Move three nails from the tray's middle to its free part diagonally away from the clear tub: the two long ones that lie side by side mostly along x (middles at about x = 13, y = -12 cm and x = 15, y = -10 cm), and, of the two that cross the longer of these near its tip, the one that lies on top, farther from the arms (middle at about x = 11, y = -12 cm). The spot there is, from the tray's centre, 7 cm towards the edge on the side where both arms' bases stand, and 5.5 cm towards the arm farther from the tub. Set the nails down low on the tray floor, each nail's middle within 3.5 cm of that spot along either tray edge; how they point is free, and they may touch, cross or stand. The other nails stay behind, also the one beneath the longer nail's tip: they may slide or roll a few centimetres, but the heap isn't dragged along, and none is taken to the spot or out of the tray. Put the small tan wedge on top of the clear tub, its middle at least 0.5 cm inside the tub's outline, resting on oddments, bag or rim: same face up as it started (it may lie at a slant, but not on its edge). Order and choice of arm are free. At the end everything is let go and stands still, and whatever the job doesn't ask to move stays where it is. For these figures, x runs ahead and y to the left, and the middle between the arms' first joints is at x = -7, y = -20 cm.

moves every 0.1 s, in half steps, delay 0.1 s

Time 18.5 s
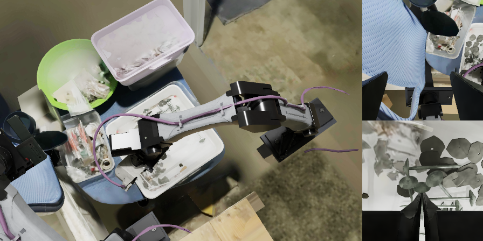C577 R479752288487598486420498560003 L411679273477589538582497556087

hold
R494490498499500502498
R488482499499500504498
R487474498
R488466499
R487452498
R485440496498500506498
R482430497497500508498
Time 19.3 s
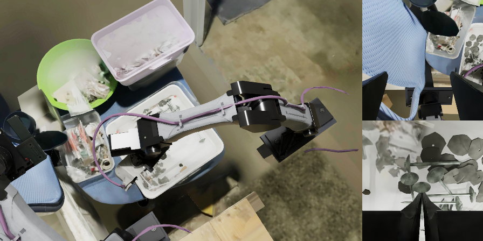C577 R480750288489598486420499560003 L411679273477589538582497556087

R482424497498500509498
R484436495497500510498
R482450497497500510498
R487458498497500510498
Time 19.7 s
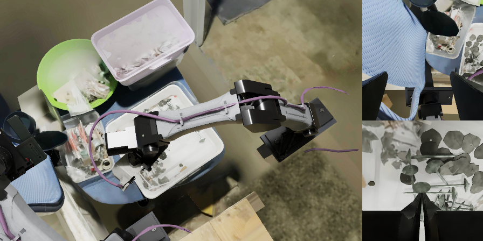C577 R479746288489598486420499560003 L411679273477589538582497556087

R485458496497500510498
R488458496497500510498
R488458496497500510498
R488460496498500509498
R490464497497500508498
R491478498498500506498
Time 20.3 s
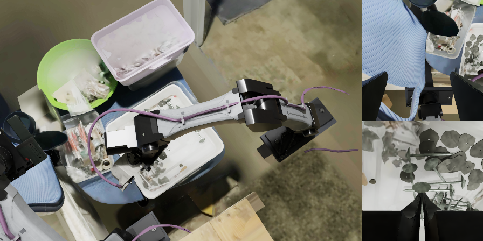C577 R478742288486598486420497560003 L411679273477589538582497556087

R498492499
hold
R503504500
R503504500
R503504500
R503504500
R503504500
R503504500
R503504500
R503504500
R503504500
R510500500498508499498
R516498499497518500498
